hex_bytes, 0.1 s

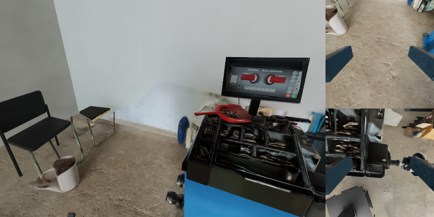R 632 282 409, 16 88 44, 94 0 -35, 94. L -399 777 486, 2 64 77, 100 1 -3, 94. Base. Head 0 23. Camera 473, 0 38 92, 100 0 0

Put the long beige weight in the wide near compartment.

8008008008008008000008008008008008008000008407FA81F800800
